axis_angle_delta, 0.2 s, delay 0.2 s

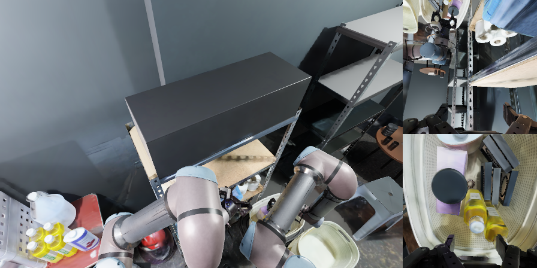R 424 -468 -426, -15 33 -93, -90 -43 -1, 68. L 349 -191 82, 69 -65 -31, 69 73 0, 87. Camera -80 -4 989, 66 1 -75, -1 -100 -2

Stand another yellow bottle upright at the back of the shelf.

right position: -0.7 0.2 -1.8; rotation: 0.11 0.25 0.96 3.8; gripper: 6.8
left position: 0.0 0.0 0.0; gripper: 8.7
